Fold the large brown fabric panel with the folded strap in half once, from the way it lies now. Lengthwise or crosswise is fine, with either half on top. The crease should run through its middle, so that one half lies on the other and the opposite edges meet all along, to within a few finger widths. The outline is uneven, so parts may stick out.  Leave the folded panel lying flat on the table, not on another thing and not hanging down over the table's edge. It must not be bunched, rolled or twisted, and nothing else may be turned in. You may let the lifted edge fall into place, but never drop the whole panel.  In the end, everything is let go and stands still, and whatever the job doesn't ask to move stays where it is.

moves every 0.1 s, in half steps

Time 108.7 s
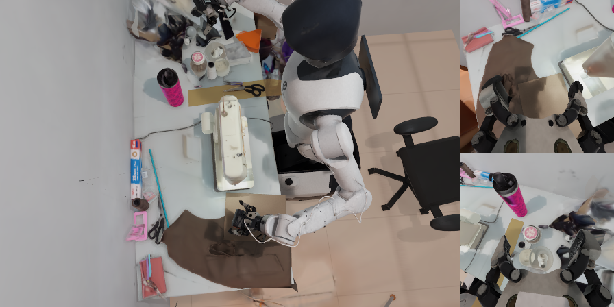C573 R457784495426555462454500589121e571787510 L500809276422557523528499596120e621785293

L523510483495506496460
L544520465490514495460
L555526453488514493460
L557526452487514491460e528452473
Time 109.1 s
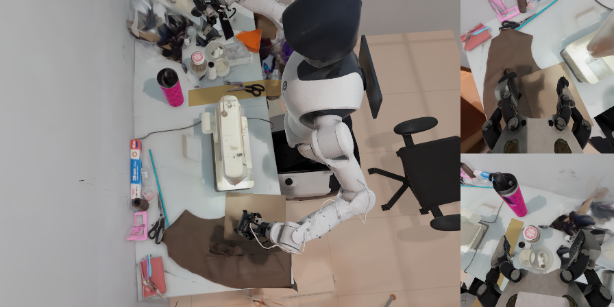C573 R457784495426555462454500589121e571787510 L508812270426561527537505593070e623781291

L555526453487514491462e527446468
L559530455485516488477
L559530455486516490492
L559530455486518490500e519384445
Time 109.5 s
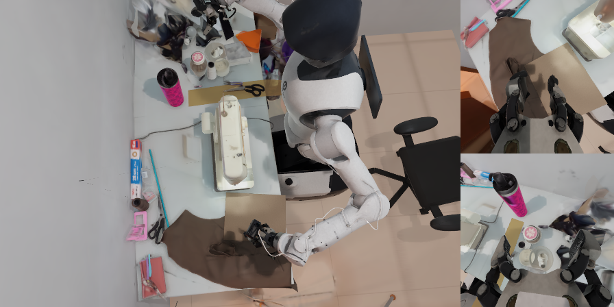C573 R457784495426555462454500589121e571787510 L519816261432567529549512587040e628767284

L563536457486518485500e508394452
L562536456486516485500
L559534455485518488500
L553528461488516489500e489448479
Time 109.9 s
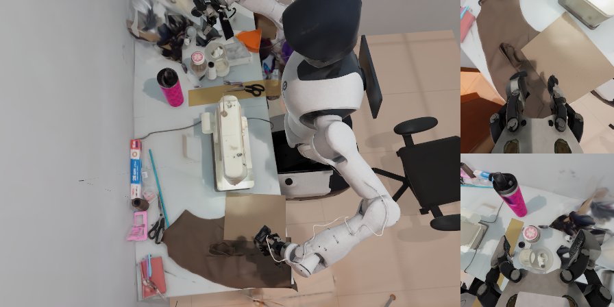C573 R457784495426555462454500589121e571787510 L530823253441575530561517578040e628751277

L553528461488516489500
L556532457484520489500
L544526465487514491500e481460481
L541526467486516490500e477456479
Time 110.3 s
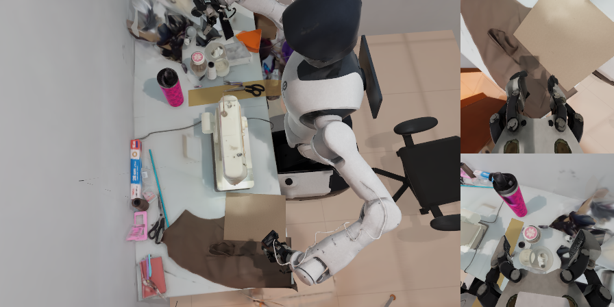C573 R457784495426555462454500589121e571787510 L539828246450582528571520567040e625744273

L555534463484522486500
L540524470489514490500
L540526470486516490500
L546532464481524489500
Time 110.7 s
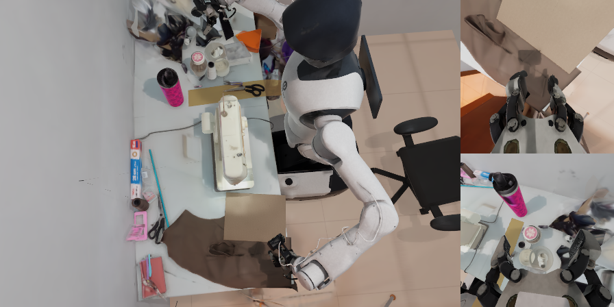C573 R457784495426555462454500589121e571787510 L548834239460588525582522553040e621740271

L534524476489514490500e494508499
L532524480490514492500e497514499
L531528471484522494500
L538534466481526489500
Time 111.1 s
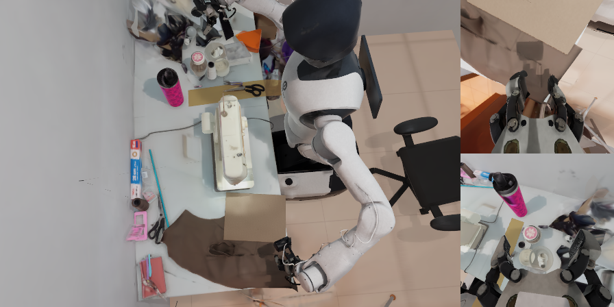C573 R457784495426555462454500589121e571787510 L555840233469593520590521538040e619741270

L539534472480526487500
L539536475479526485500e497514499
L534536476480526487500e501520502
L508518490491514496500
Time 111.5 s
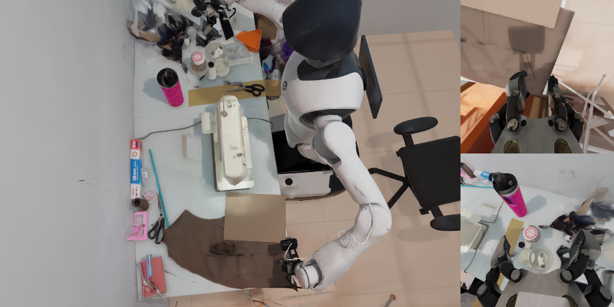C573 R457784495426555462454500589121e571787510 L563847228481598511597517519040e617742269

L509516492491514494500
L513522487487518491500
L515520490487516491500e501512502
L513518494491512494500e508518505
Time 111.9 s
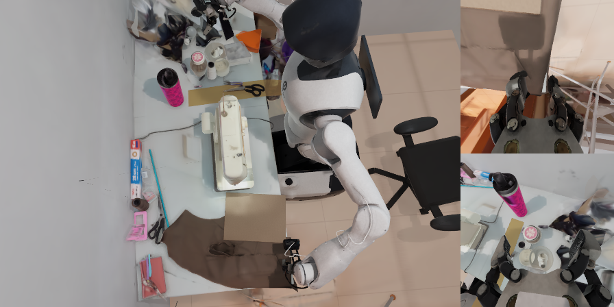C573 R457784495426555462454500589121e571787510 L566851225488599504599512506040e616743269

L502516499494506499500
L501514497496506498500
L505512497496506498500
L504510495496506498500
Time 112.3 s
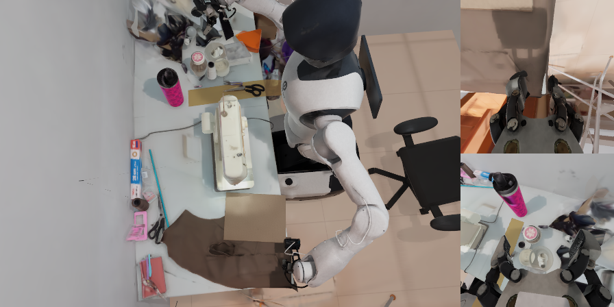C573 R457784495426555462454500589121e571787510 L567853225490599502599510502040e616744269

L504512495496506498500
L503512493494506499500
L502508496
hold
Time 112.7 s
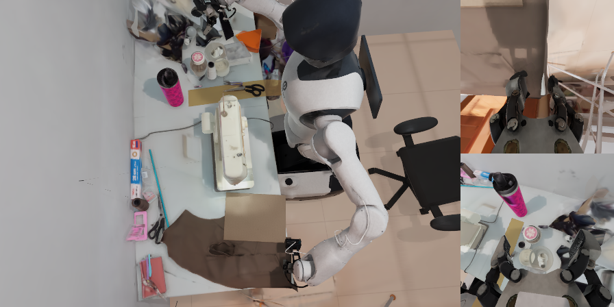C573 R457784495426555462454500589121e571787510 L568855224491600499600509499040e615744269

hold
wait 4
L500500496
L499502491
L498502489502502499500
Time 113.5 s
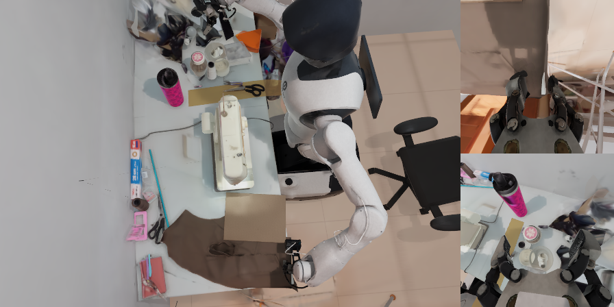C573 R457784495426555462454500589121e571787510 L568856223490600499600510498040e615744268

L498502489
L498504494
L501506497
L500506500
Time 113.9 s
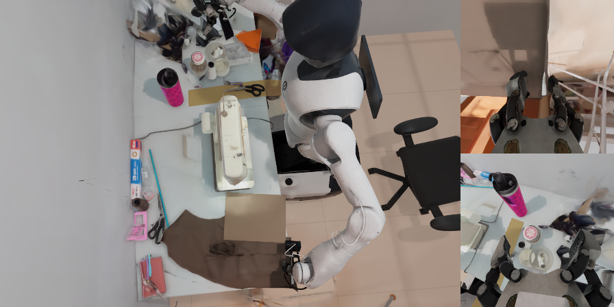C573 R457784495426555462454500589121e571787510 L567857222491600500600509497040e612745267

L499506498
L499506498
L499504498
L499504498
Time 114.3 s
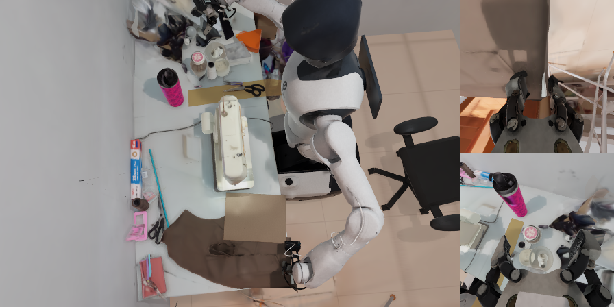C573 R457784495426555462454500589121e571787510 L567858222491600500600509497040e612745267

L500500500
L500500500
hold
hold
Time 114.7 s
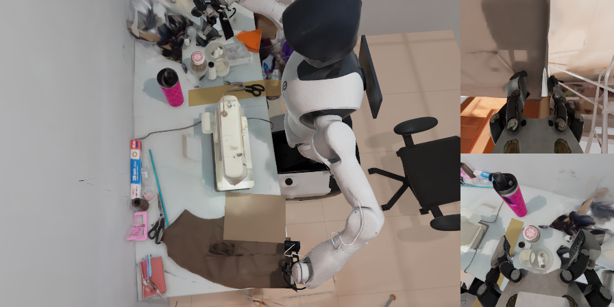C573 R457784495426555462454500589121e571787510 L567858222490600500599510497040e612745267

L503500501500500500460
L503500501500500500460
L504502500502500499474
L498500504500500500490
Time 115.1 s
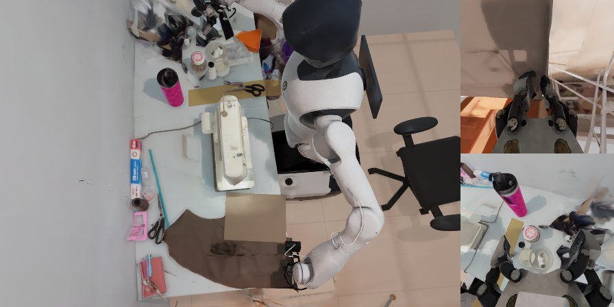C573 R457784495426555462454500589121e571787510 L567858222491600500600509498009e612745267

L498498504500500500492
L499500503500500500492
L502500499500500500492
hold
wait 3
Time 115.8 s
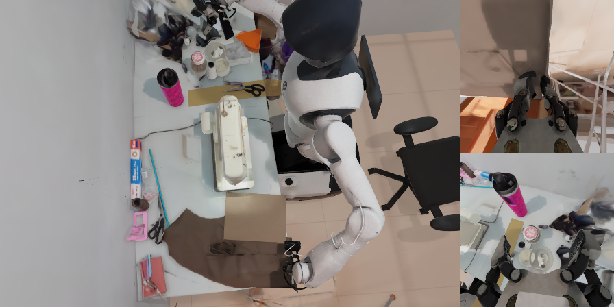C573 R457784495426555462454500589121e571787510 L567857222491600500600509497009e612745267

L506478465498494508492
L511454429495488518492
L511434417490484518492
L505424426489486516492
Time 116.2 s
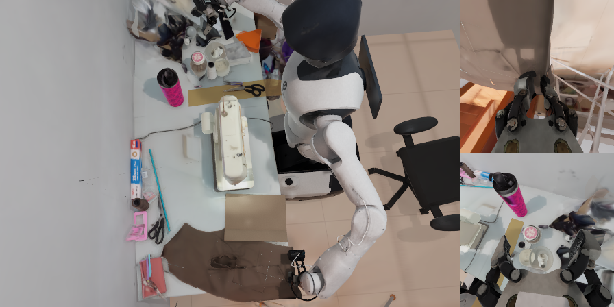C573 R457784495426555462454500589121e571787510 L569848210480598495598520504009e615744269

L489414438487492518492
L483410447486494516492
L486446474493498507492
L493482493
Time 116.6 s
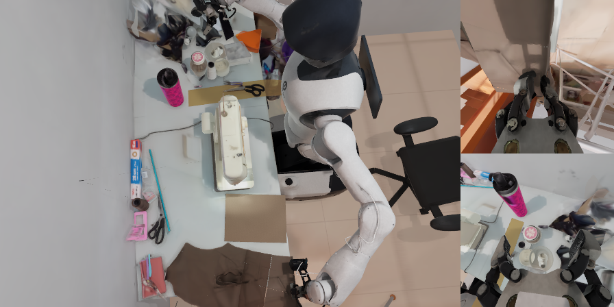C573 R457784495426555462454500589121e571787510 L566835201473596488596528506009e619742270

hold
hold
hold
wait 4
L479458504494504513492
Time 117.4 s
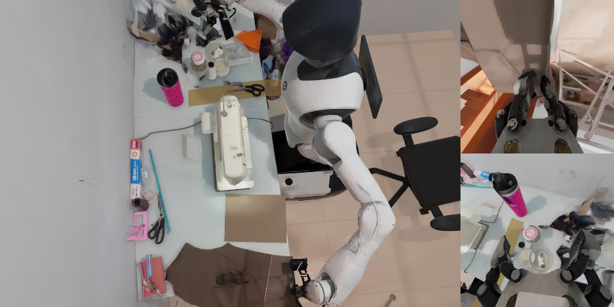C573 R457784495426555462454500589121e571787510 L565833202472595487596529505009e620742271

L458416508487508525492
L444400510486510530492
L435400510488512529492e539524527
L427406511488512529492e525532520
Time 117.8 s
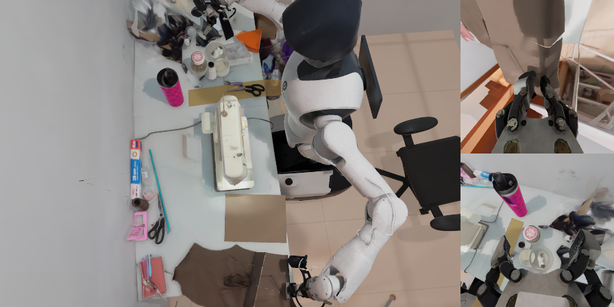C573 R457784495426555462454500589121e571787510 L555815204454587482589546494009e628743276

L416408513490512533492
L414416517491514530492
L414420517492514529492
L411424521495514525492
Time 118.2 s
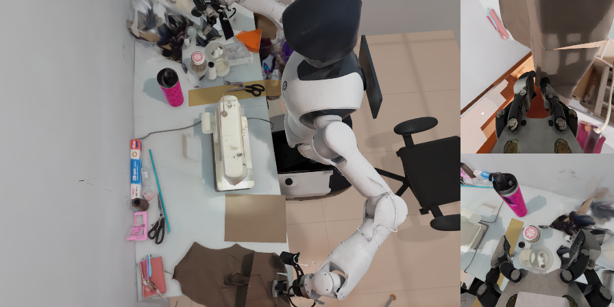C573 R457784495426555462454500589121e571787510 L538799208436575483577562483009e629746276

L409424520495512522492
L407428529496510517492e474516486
L410432534496506512492e471518485
L426444547498502508492
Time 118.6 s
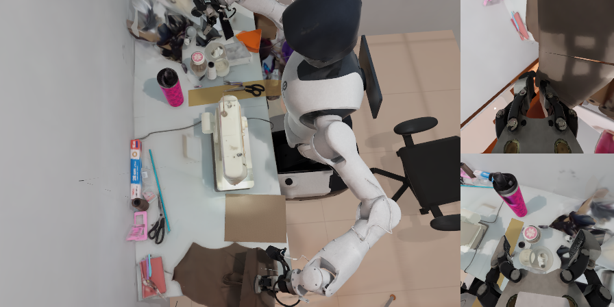C573 R457784495426555462454500589121e571787510 L520786214428568485570568478009e624748274

L447460555
L458470557499498503492
L473480536
L475484539498498501492e495524503
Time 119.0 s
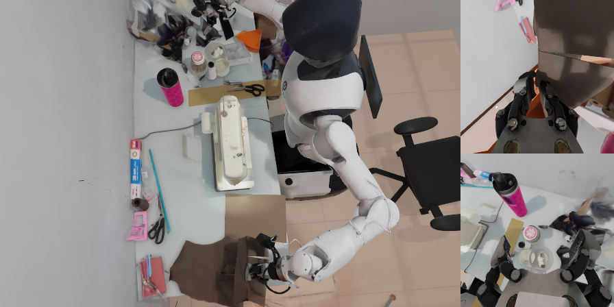C573 R457784495426555462454500589121e571787510 L513781224428568484570569479009e623750274

L470486550498494501492e493530504
L459482566500496504492
L474490545
L475494542498498501492
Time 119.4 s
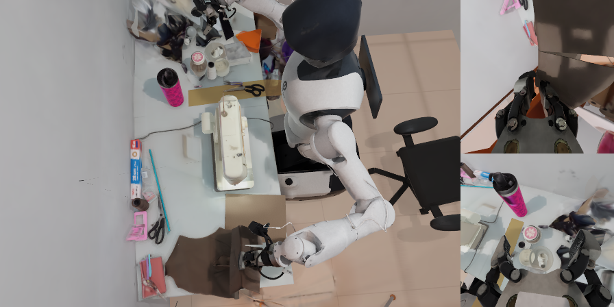C573 R457784495426555462454500589121e571787510 L507779234429567481570569481009e622754274

L469498551500492500492
L459496566501494502492
L470494545
L467494540498494501492e488468484
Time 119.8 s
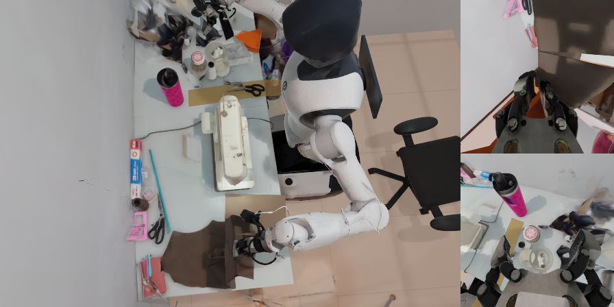C573 R457784495426555462454500589121e571787510 L501778243429567478570569485009e618756273

L457498544498486501492e481438474
L453504556498488497492
L472506534498494497492
L463512517500486496492
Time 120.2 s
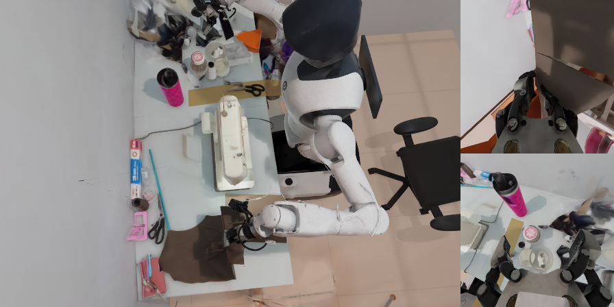C573 R457784495426555462454500589121e571787510 L493779251433568471572569492009e612747268

L445520507501470494492
L449510509498480497492
L456518490500482496492
L450530470502474496492e419444485
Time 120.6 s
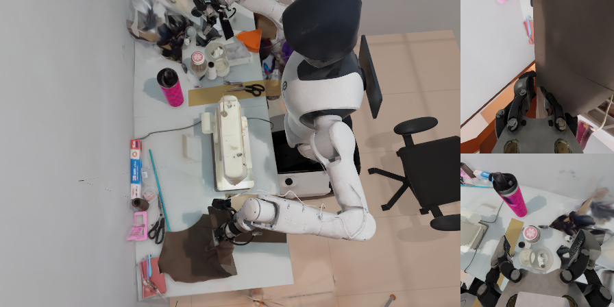C573 R457784495426555462454500589121e571787510 L482783251440570461574566506009e597740263

L459524474500480496492
L466534472500484493492
L462542463503482493492
L474530471501488494492
